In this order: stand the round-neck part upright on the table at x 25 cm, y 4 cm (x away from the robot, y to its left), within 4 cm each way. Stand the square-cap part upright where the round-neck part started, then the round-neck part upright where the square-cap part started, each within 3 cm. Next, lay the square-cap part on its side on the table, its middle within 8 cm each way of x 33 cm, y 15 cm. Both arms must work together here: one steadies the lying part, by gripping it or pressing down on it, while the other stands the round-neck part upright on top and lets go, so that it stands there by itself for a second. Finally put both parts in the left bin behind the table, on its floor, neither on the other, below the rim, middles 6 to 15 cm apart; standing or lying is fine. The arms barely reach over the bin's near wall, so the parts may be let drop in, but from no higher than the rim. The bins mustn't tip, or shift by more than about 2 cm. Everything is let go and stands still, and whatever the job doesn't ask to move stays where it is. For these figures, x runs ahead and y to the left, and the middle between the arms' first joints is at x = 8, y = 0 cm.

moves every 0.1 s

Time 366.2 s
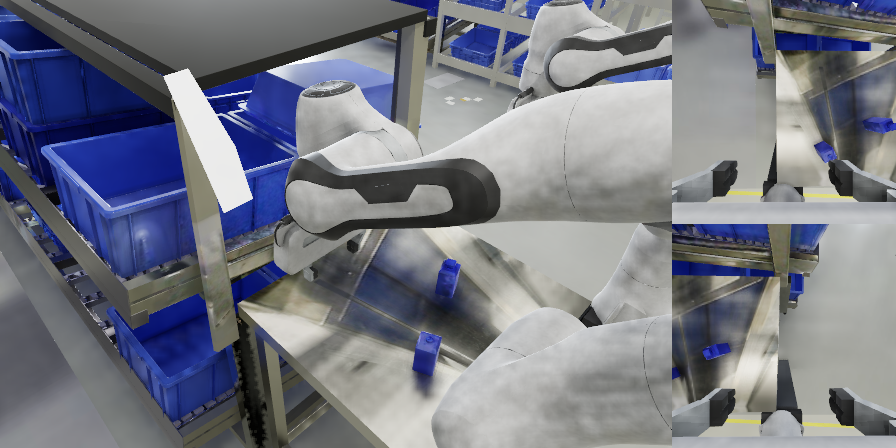C538 R608633501501600500572499569079e687553415 L498633397502600500573499569079e578554313

L507507501499498498494
L514514502498497497494
L525524503496495494500
L534534504494493492500
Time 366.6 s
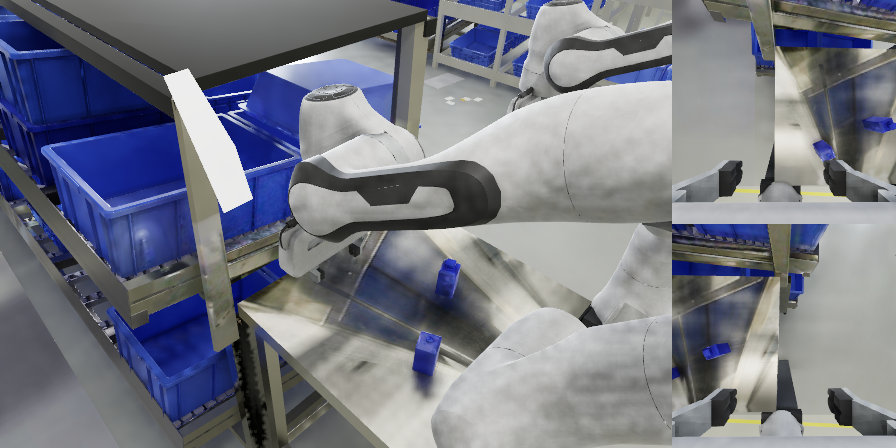C538 R608633501501600500572499569077e687553415 L501636397504600499571498570070e578554313

L536536505494492491500
L537538505493491491500
L537538505493491491500
L537538505493491491500
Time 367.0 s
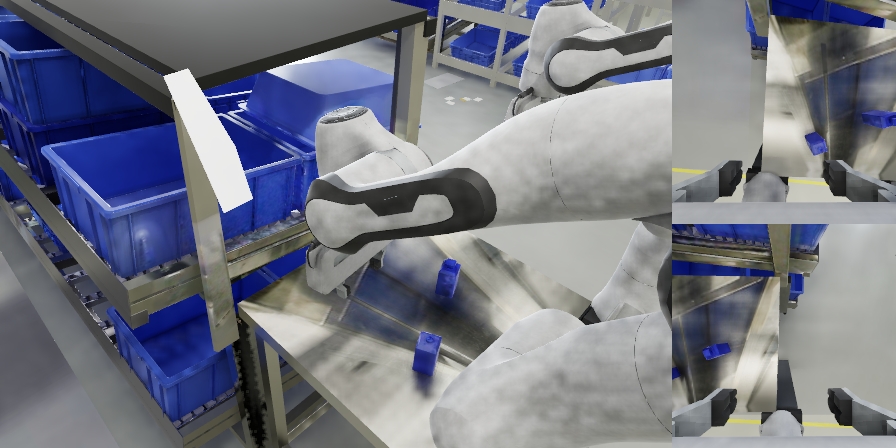C538 R608633501501600500572499569077e687553415 L511645399513599493566497575070e576553315

L537539505493491491500
L538540505493491491500
L536540506494491492500
L536541506494491492500
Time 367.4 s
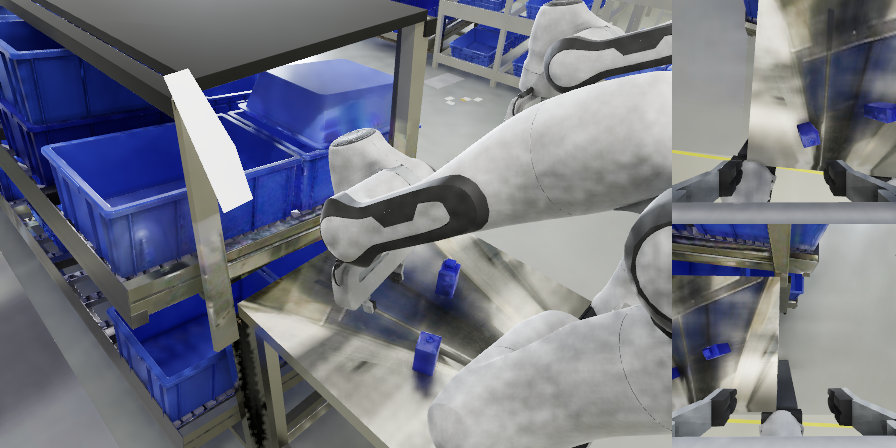C538 R608633501501600500572499569077e687553415 L520654400521597488561497579070e573552318

L536541506494490492500
L536540506494490492500
L536541506493490492500
L537541505493491492500
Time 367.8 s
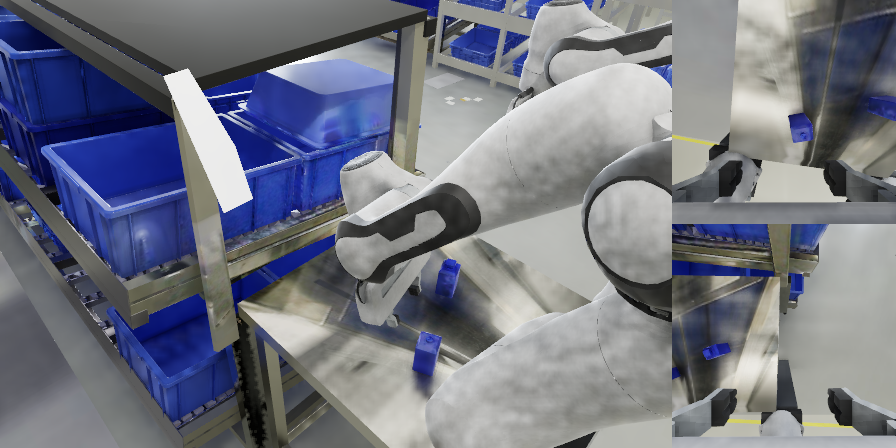C538 R608633501501600500572499569077e687553415 L532665401531594485553496585070e568549325

L536541505493491492500
L534539505493491492500
L529535504494492493500
L525531504494493494500
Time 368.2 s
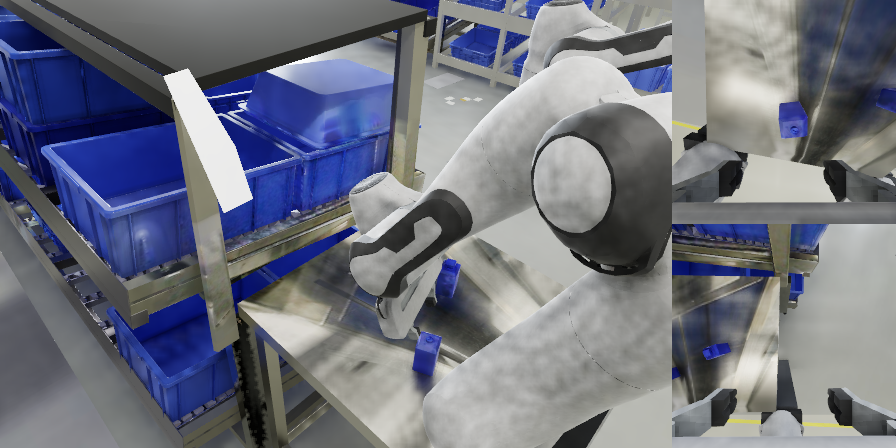C538 R608633501501600500572499569077e687553415 L540673402538591482548497588070e563547332

L521526503495494496500
L518522503496495497500
L513517502497496498500
L511514502497496498500
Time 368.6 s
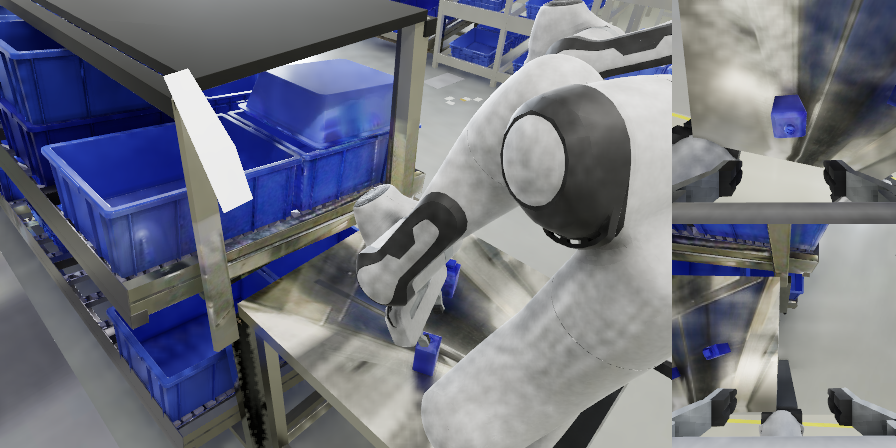C538 R608633501501600500572499569077e687553415 L545678403543588481544498590070e559547339

L510513502498496498500
L511512503498496498500
L511512503498497499500
L511513503498497499500
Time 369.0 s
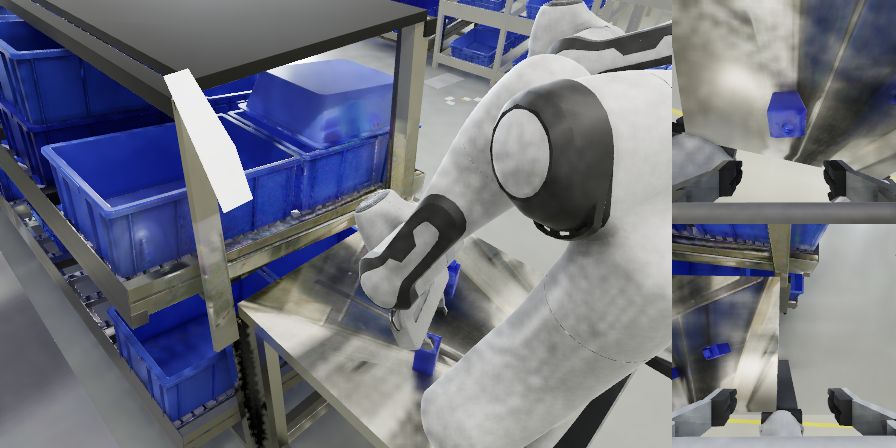C538 R608633501501600500572499569077e687553415 L547680403545587480542498591070e558547341

L510512503498497499500
L508510503498497499500
L506508502498498500500
L504506503
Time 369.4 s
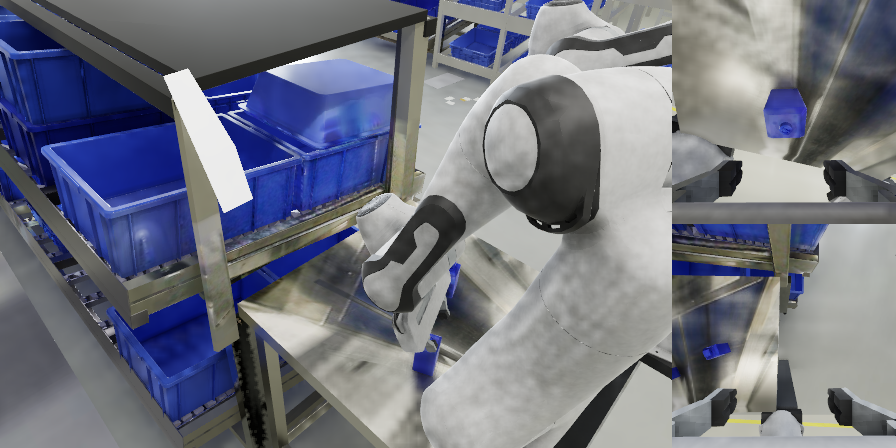C538 R608633501501600500572499569077e687553415 L548682403546587480542499591070e557547343

L504505503
L504505503
L504505503
L503504503
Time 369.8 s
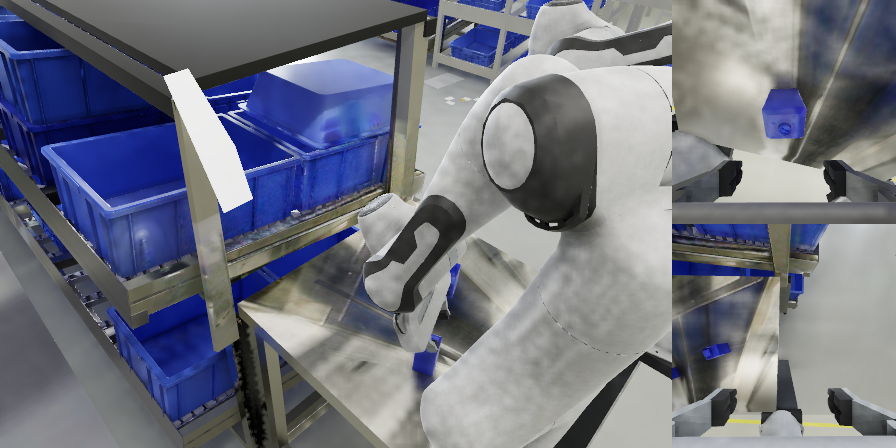C538 R608633501501600500572499569077e687553415 L549683403545587480541500591070e556547343

L502503502
L501502502
hold
hold
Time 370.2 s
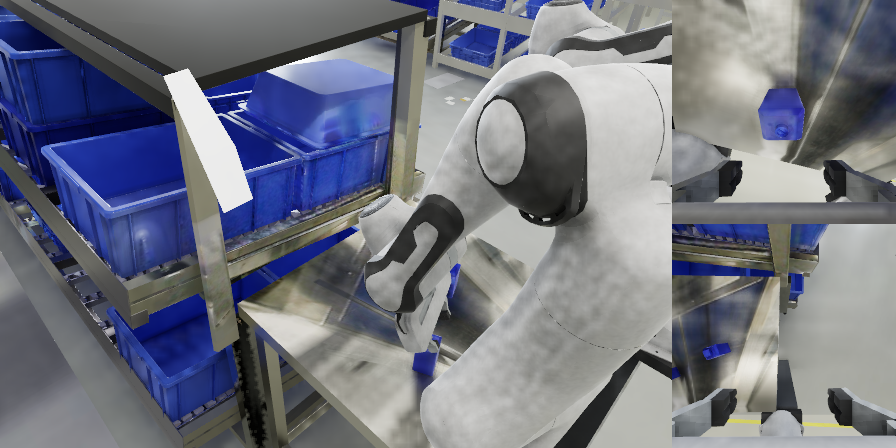C538 R608633501501600500572499569077e687553415 L549683404546587480540500591070e556547345

hold
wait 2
L497507500
L494515501500499500500
L491527501
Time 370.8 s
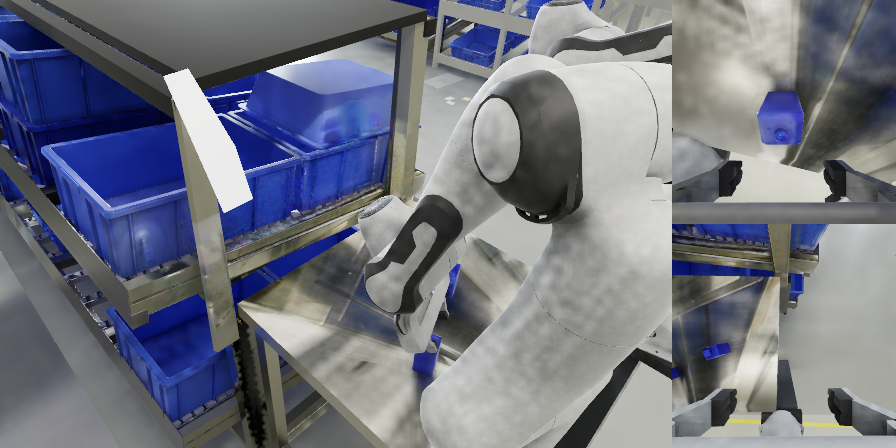C538 R608633501501600500572499569077e687553415 L549685404545587480539500592070e555547347

L489536502500499499500
L490531501
L490529502500500497500
L489526503500500497500
